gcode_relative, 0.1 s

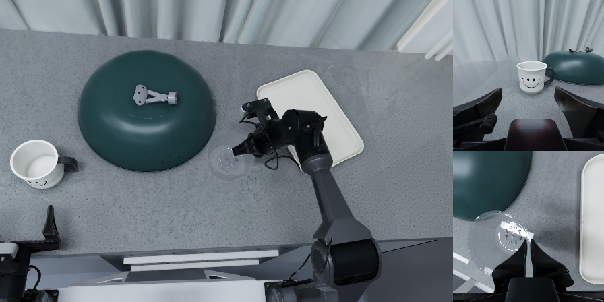R 346 -198 76, 20 22 -95, 39 -91 -13, 5. L 184 300 69, 99 3 -11, 3 -100 -2, 100. Camera -4 4 847, 40 -17 -90, -4 -99 16

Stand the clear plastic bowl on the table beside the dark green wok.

T1 G91 G1 X0.0 Y0.0 Z0.0 A0.0 B0.0 C0.0 S0.0
